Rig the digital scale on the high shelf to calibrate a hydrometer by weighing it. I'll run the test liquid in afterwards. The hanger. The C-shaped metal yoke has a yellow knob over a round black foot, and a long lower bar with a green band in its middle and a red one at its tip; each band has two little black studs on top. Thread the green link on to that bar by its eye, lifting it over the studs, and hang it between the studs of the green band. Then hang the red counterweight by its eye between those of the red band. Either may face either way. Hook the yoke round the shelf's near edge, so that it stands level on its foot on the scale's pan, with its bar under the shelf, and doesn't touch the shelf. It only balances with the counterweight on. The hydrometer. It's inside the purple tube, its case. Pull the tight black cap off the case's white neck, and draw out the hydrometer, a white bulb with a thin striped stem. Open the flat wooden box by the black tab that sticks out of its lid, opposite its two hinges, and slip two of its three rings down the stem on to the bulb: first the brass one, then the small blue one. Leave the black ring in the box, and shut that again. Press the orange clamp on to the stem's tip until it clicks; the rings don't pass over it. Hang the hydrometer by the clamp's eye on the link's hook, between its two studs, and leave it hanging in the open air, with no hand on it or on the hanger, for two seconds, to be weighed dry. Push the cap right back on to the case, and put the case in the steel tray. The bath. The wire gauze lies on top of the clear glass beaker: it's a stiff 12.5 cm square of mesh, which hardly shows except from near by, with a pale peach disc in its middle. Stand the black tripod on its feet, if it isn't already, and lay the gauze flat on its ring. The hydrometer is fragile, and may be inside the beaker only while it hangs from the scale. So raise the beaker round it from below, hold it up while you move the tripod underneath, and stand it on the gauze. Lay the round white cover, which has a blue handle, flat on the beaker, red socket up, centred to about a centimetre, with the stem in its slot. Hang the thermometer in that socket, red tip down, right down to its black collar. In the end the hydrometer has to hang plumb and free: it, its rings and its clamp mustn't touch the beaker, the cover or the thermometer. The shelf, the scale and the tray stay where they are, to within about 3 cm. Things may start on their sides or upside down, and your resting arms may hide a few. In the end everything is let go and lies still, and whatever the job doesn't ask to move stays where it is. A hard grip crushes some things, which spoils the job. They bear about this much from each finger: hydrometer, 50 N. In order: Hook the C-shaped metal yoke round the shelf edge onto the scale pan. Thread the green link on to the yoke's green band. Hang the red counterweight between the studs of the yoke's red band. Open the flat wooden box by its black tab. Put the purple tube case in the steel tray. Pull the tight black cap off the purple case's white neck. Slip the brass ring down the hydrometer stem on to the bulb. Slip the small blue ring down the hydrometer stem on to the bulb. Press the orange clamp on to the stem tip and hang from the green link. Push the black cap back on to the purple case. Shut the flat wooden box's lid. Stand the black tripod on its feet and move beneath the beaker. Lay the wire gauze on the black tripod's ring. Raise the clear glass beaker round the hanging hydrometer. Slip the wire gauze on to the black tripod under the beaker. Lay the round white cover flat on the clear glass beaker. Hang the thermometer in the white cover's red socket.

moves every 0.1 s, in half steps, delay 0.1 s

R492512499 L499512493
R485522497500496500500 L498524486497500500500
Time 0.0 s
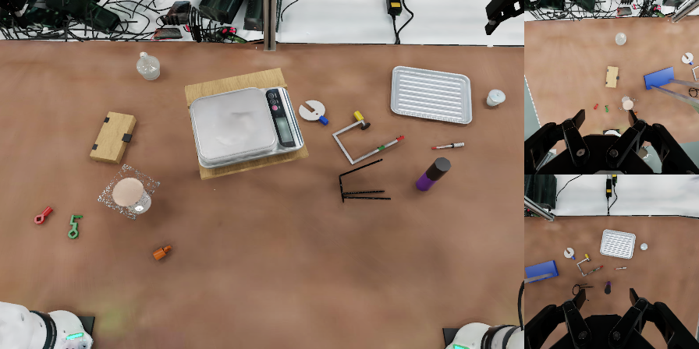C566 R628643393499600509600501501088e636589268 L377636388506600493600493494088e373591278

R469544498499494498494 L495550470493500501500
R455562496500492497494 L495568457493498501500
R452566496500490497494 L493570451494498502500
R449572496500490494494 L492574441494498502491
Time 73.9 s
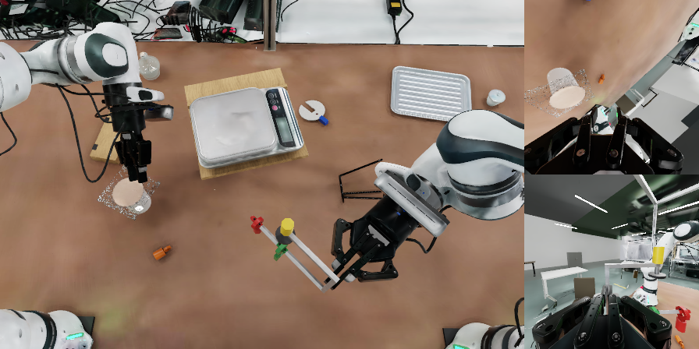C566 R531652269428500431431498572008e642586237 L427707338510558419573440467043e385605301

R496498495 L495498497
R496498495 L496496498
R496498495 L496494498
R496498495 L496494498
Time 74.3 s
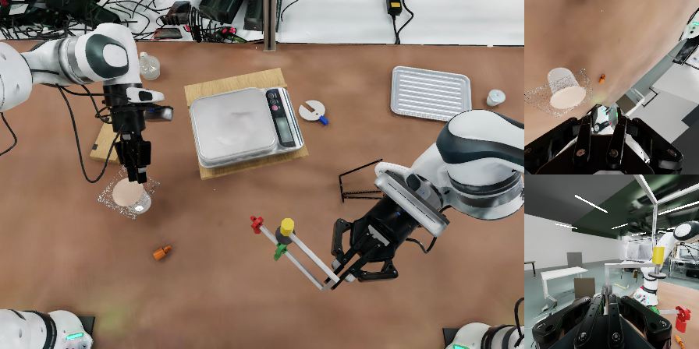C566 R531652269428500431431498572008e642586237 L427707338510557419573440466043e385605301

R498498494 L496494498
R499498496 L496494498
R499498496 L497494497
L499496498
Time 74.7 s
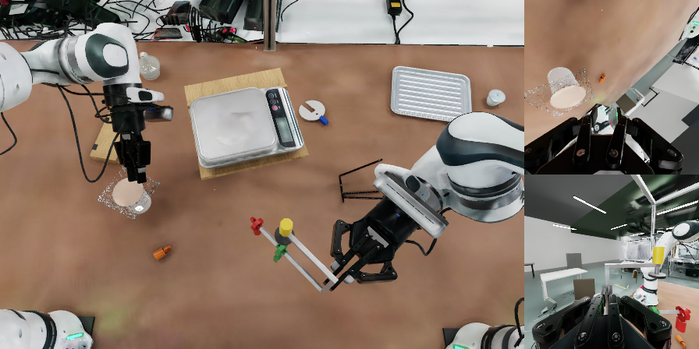C566 R530652268427500431431500573008e643586236 L426707338509557418572440466043e385605301

hold
hold
R479498503500512500493 L484510524509510498500
R457498505500522500493 L473522549520522496500
R443498504500530500493 L466530571529532497500
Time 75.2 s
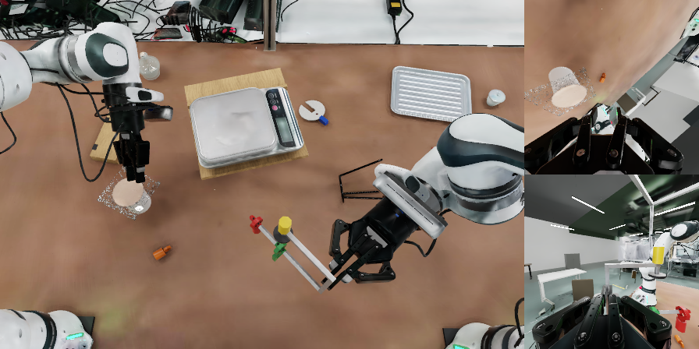C566 R528652269425499434434500575008e643587235 L425707339507558419571440463043e385605301

R439498499502532499493 L469538584533534496500
R439498499502532499493 L473542586536538496500
R439496502502532499493 L476544586536538496500
R440496504500532500493 L479544583534540497500
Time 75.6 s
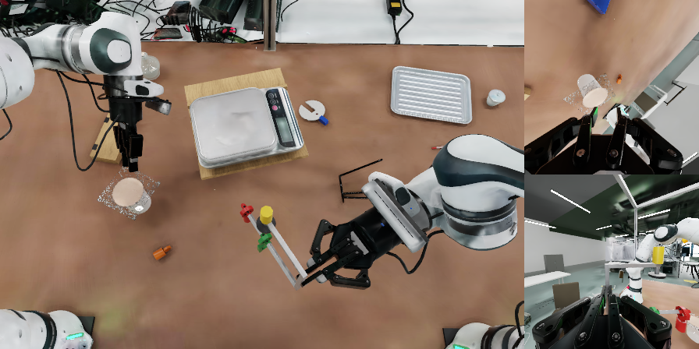C566 R518652270414499448448501586008e645587230 L418712350494570429562446442043e386606302

R439496505500532500493 L481542582533540498500
R439496505503532500493 L482542581533542498500
R437496506503532500493 L482542578533542498500
R444496505507526502493 L484542577533544498500
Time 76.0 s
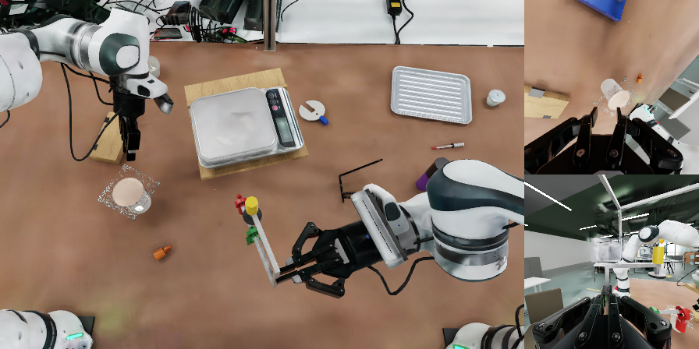C566 R508652272406499465465503594008e647588226 L414718362481581444547457422043e387607303

R450494503508522503493 L483542572531544500500
R460492505508514503493 L482544568531544500500
R464488507508510503493 L482544562530544501500
R471486506510506502493 L483544557530544501500
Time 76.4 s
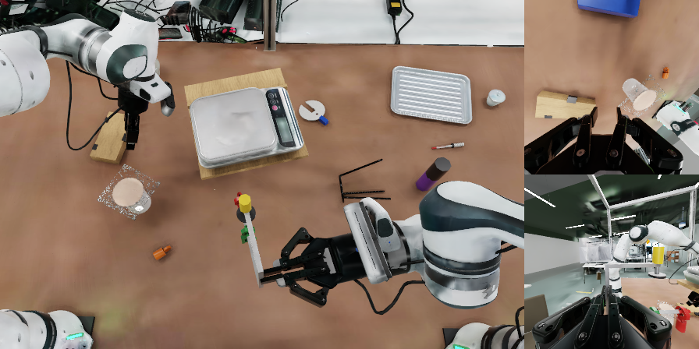C566 R503653272403500477477505597008e647589224 L411723374471587461530469410043e389607303

R474486506510502502493 L483542551528542502500
R477488504511500504493 L485538544525540502500
R479488503510500505493 L486532536524538503500
R480488501510500505493 L490520522517526501500
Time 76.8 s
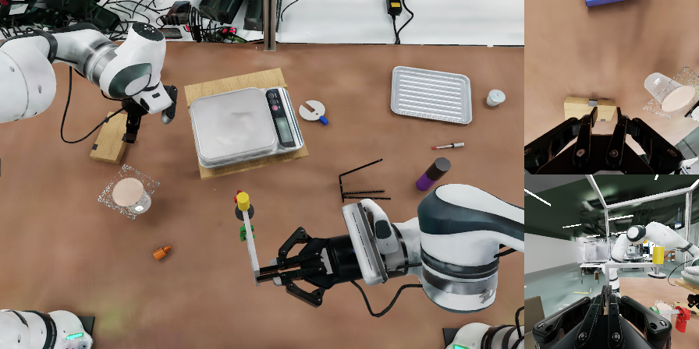C566 R502652272402500480480505598008e647589224 L407730385462591483507484401043e389607303

R480490501508498503493 L490516516516522500500
R482492500510498502493 L492512515514520501500
R483492501510498502493 L490510513514520501500
R483490501510498502493 L492508509514518501500
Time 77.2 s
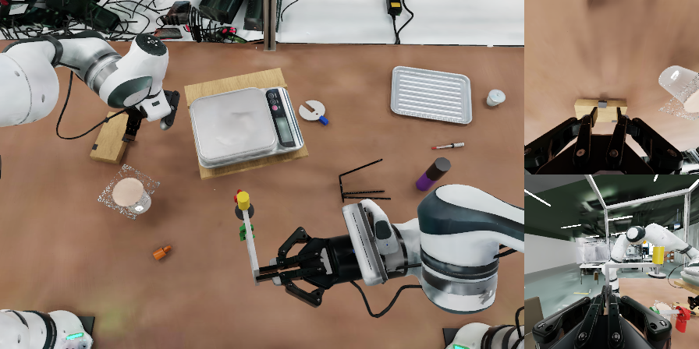C566 R501652273402500480480505598008e647589224 L406734389459591494495491401043e389607303

R482490500508498503493 L494508505513516500500
R482490500508496503493 L495506504510514499500
R482490500508496503493 L494504502510512499500
R482490500508496503493 L496500501510510499500
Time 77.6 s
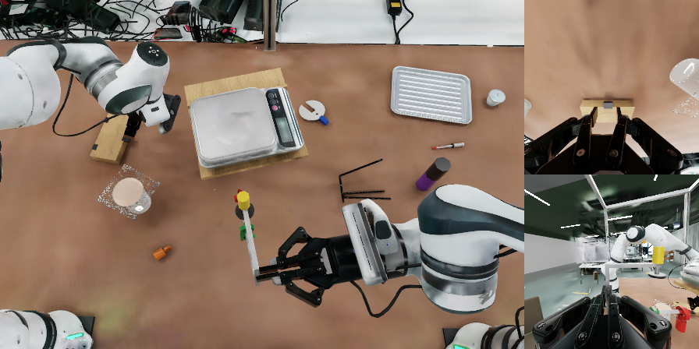C566 R502652273402500481481505598008e647589224 L405736392457591501487495401043e389607303

R482490500508496503493 L496500498509508498500
R482490500508496503493 L498498494507506499500
R483492499508496503493 L498496491506504498500
R486498499507498502493 L499494490506504498500
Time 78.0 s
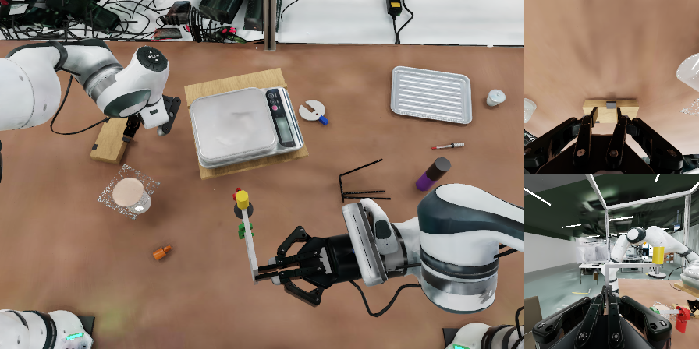C566 R501651273402499480480502598008e647589224 L404737394457590505483498401043e389608303

R489504499 L499494490
R490508501 L499492490
R491510502 L499492490
R491508502 L501492489
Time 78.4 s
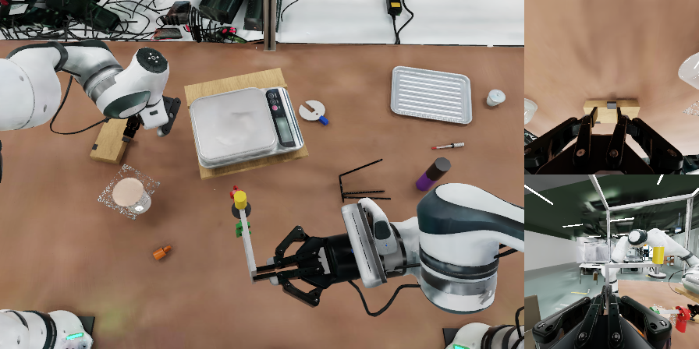C566 R500650272402499480480500598008e647589224 L404737394457590506482498402043e389608303

R491508502 L501492489
R491508502 L500492487
R491508502 L500492487
R491510502 L498492488
R491508502 L498492488
R493508504 L498490488
R494504502 L501492489
R497504503 L501490489
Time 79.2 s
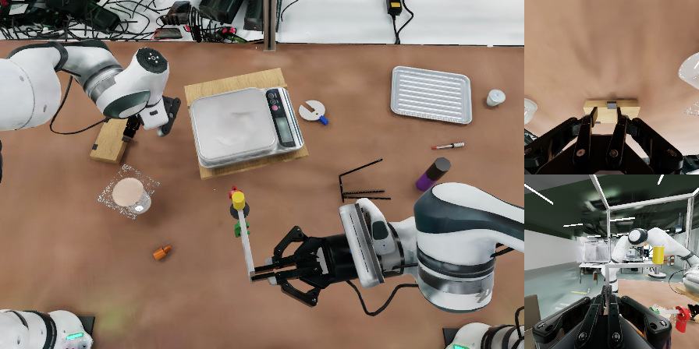C566 R500650272402499480480500598008e646589224 L404737394457590506482498402043e389608303

R497502503 L501490489
L501492489
L501490489
L500490487
L500492487
L500492487
L500490487
L501490489
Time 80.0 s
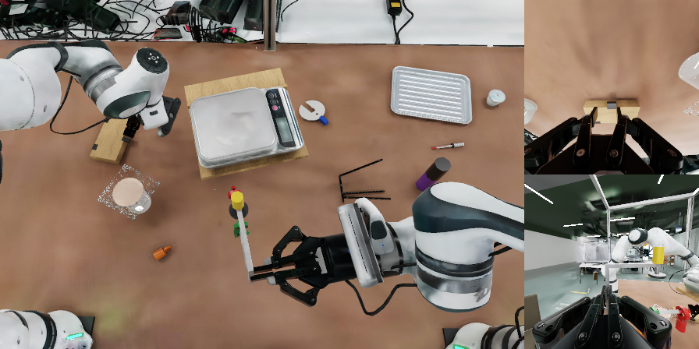C566 R499651272402499480480500598008e646589225 L404737394457590506482498402043e389608303

L501490489
L501490489
L501490489
L499490490
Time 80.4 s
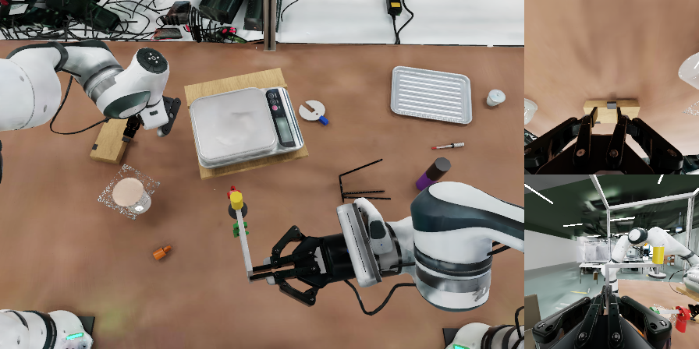C566 R499651273402499480480500598008e645588225 L404737394457590506482498402043e389607303

L498490488
L498492488
L499494490
L499498493
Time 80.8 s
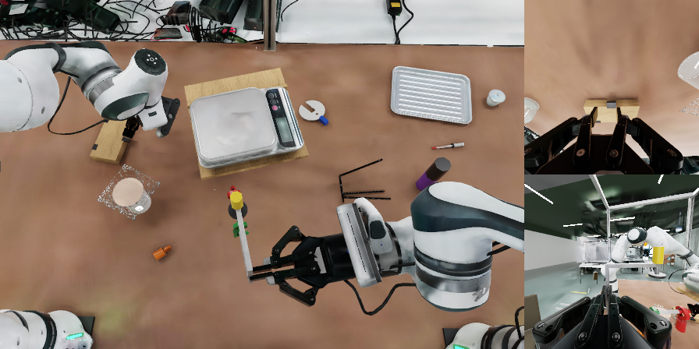C566 R499651273402499480480500598008e645588225 L404737394458590508481499402043e390606301

L499498493
L500498494
hold
hold
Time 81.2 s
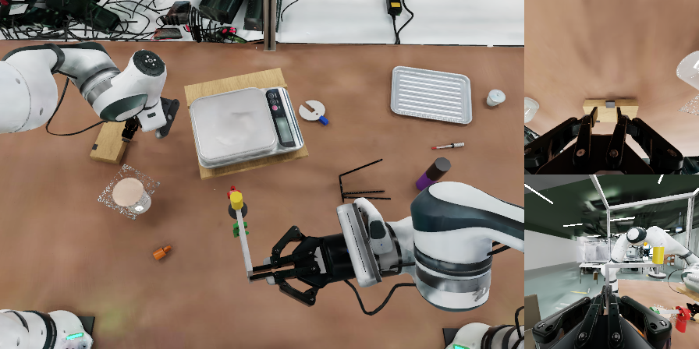C566 R499651273402499480480500598008e645588225 L404736393458590508481500402043e389606301

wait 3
R500500506 L497508500
R498500513 L494516500
R492500528500504500493 L486534499
R485500541500508500493 L477552498
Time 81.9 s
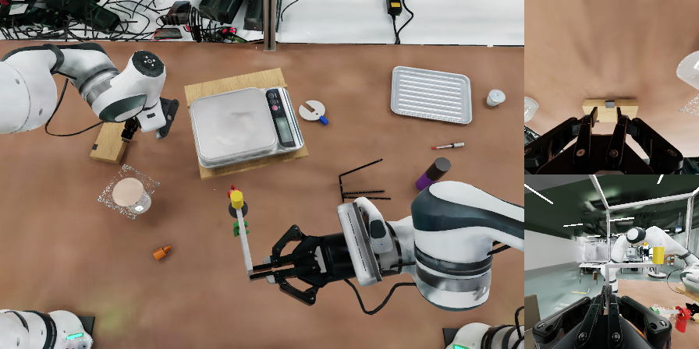C566 R499651273402499480480500598008e645588225 L404737392458590508481500402043e389606301

R479502555499510498493 L474562501
R474504565499512498493 L473568505501500502500
R469506571499514498493 L478562511
R467506573499516498493 L483554511
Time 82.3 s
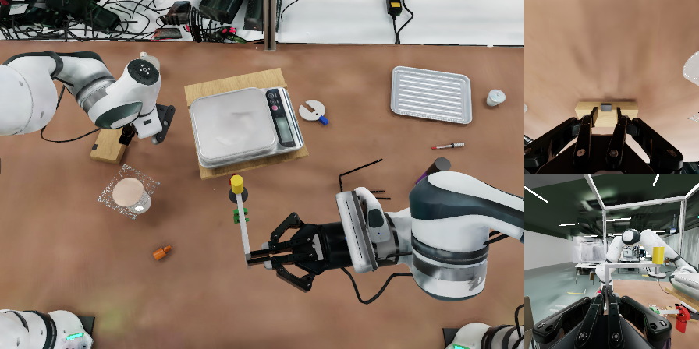C566 R498650280401499484484500599008e643588227 L400743391459591508482500402043e389607302

R466506574497516500493 L490540513
R466504574498516501493 L493530514
R464504572498516501493 L495522515
R466504574498516501493 L496516514
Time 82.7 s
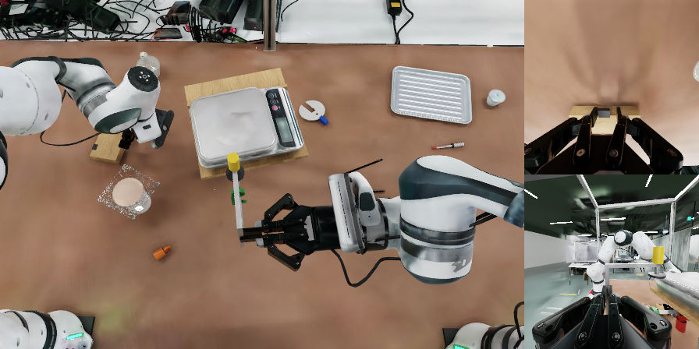C566 R495650289401500490490499599008e639587231 L398747391459591508482500402043e389609304

R467504570497516500493 L497514515
R471504562497514500493 L499514514
R476502549497512500493 L499514514
R481502540498510501493 L499514514
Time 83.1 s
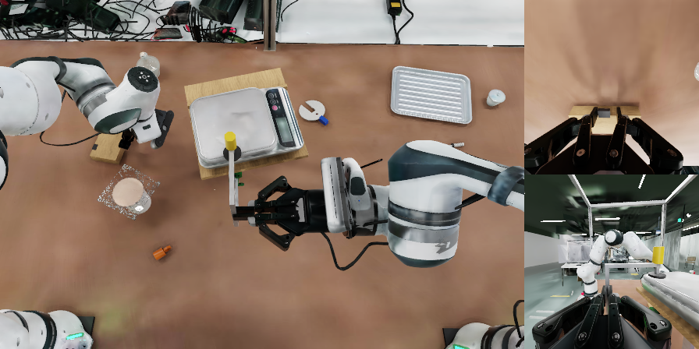C566 R491650299400500496496499600008e634586237 L398748391458591508482500402043e389609304

R485502534498508501493 L499514514
R486502530498506501493 L499514514
R490504525498506501493 L500512513
R490506522 L501508510
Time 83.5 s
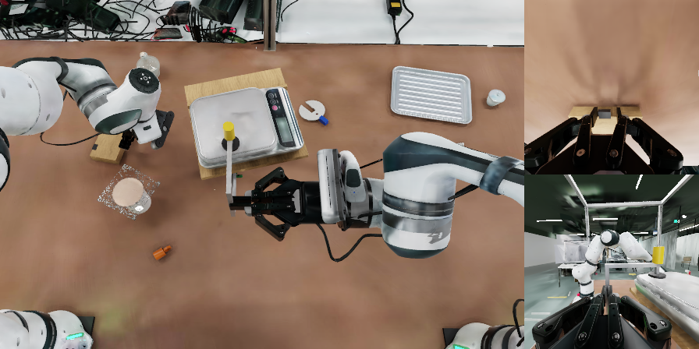C566 R490650303400500498498499600008e632586240 L398749391458590509481501402043e389609305

R491508521 L501504507
R493510516
R495512512 L504496499
R494512508 L503494497
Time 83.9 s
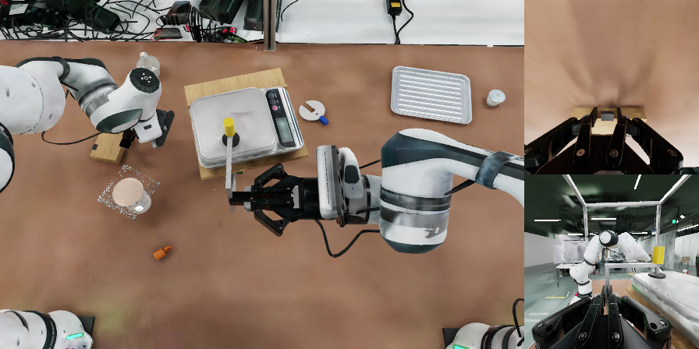C566 R489651306400500500500499600008e631586241 L397750393458590509482501402043e390611306

R493510504 L505494496
R493504504 L502494496
R494502502 L499494496
R494500502 L497494497
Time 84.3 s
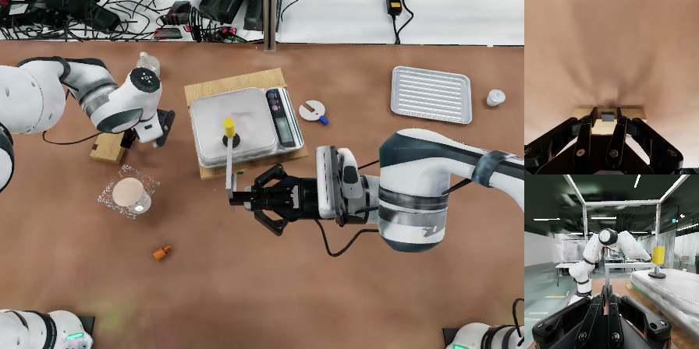C566 R489653306400501500500499600008e630586242 L398750393458590509481501402043e389611306

R494498502 L497494497
R494498502 L499494496
R494498502 L499494496
R494498502 L499494496
R494500502 L499494496
R494500502 L499494496
R494500500 L499494496
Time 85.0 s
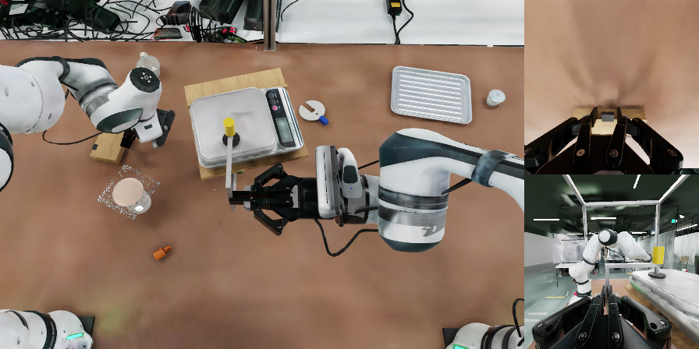C566 R489653307400500500500499600008e630586242 L398750393458590509482501402043e389611307

R494500500 L499494496
R496498498 L497496497
R496498498 L496496495
R496500498 L498498494
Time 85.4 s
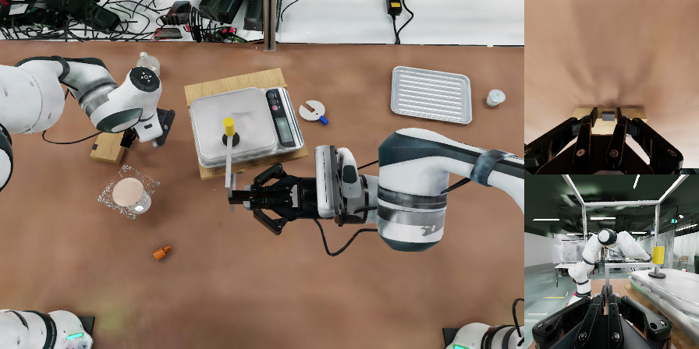C566 R489653307400500500500500600008e630586243 L398750393458591509481501402043e389611306

R496500498 L496498493
L496500493
R496500498 L496500493
R496498498 L496500493
R497500497 L496500493
R497500497 L496500493
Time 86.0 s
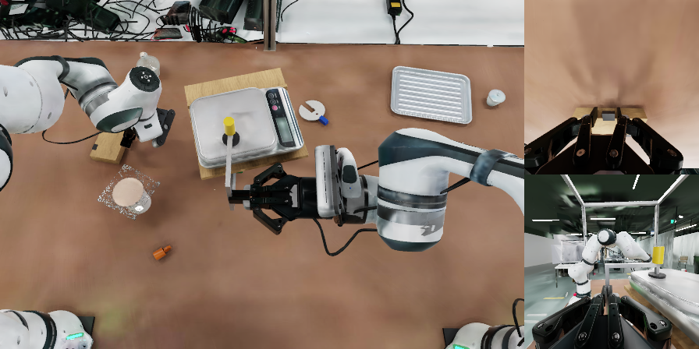C566 R489653307400500501501500600008e630586243 L398750394458591509481501402043e389611306

R497500497 L496500493
R497500497 L498498494
R497500497 L497498497
R499500496
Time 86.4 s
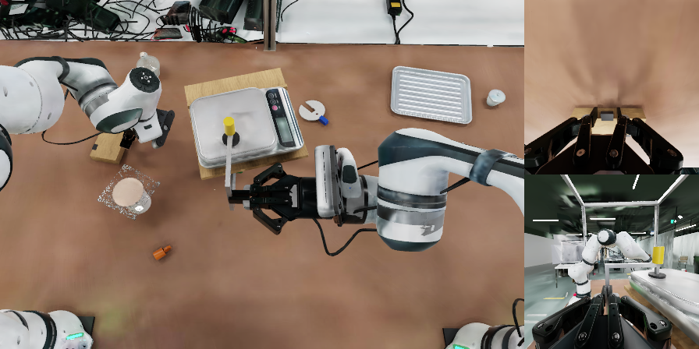C566 R489653307400500501501500600008e630586243 L398750393458590509482501402043e389611306

R499500496
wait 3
R499502498
hold
R500504500 L500500500500500500479
R501506502 L500500500500500500479
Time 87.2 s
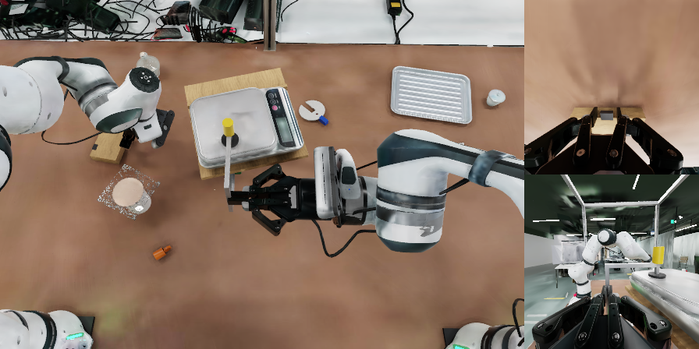C566 R489653306400499501501500600008e630586243 L398750393458590509482501402043e389611306

R501504502 L500500500500500500464
L500500500500500500479
L500500500500500500479
L500500500500500500479
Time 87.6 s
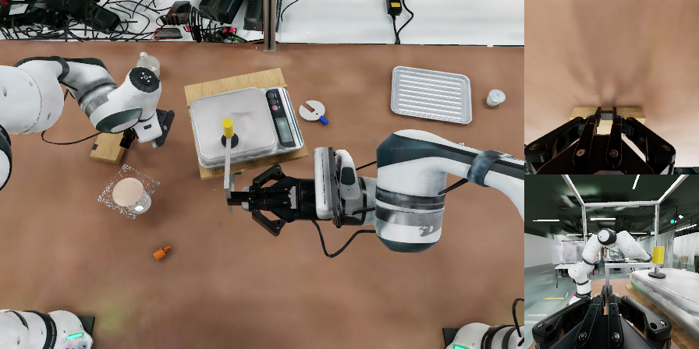C566 R488653307400499501501500600008e629586243 L398750393458590509482501402027e389611306

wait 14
R502502499500500500514
R502502499500500500506
R502502499500500500506
R502504499499500498495
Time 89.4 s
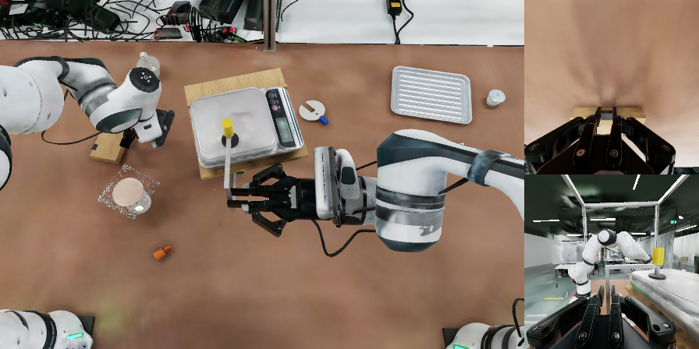C566 R488653307400499500500499600016e629586243 L398750393458590509482501402027e389611306

R502504499
R502504499
R502504499
R502504499
R502504499
R502504499
R502504499
R503504500499500498509
R503504500499500498509
R503504500499500498508
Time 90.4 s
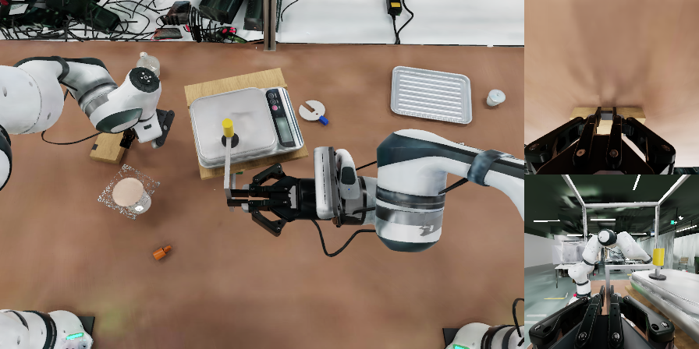C566 R488653307400499500500499600018e629586243 L398750393458590509482501402027e389611306

R503504500
R503504500
R503504500
hold
hold
